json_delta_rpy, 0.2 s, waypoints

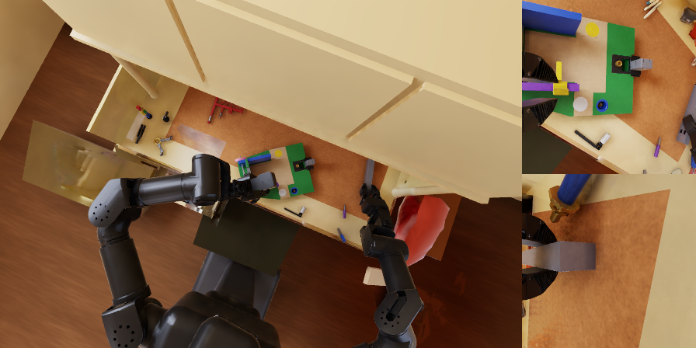R 655 -357 21, 69 14 -71, -21 98 -1, 22. L 480 53 160, 28 -40 -87, -81 -58 1, 18. Camera 413 46 1126, 11 4 -99, 38 -93 0

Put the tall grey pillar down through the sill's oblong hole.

{"right": {"position": {"x": -0.5, "y": -1.5, "z": -0.9}, "rotation": {"roll": 0.0, "pitch": 0.0, "yaw": -0.5}, "grip": 0.00}, "left": {"position": {"x": 0.0, "y": 0.0, "z": -0.3}}}
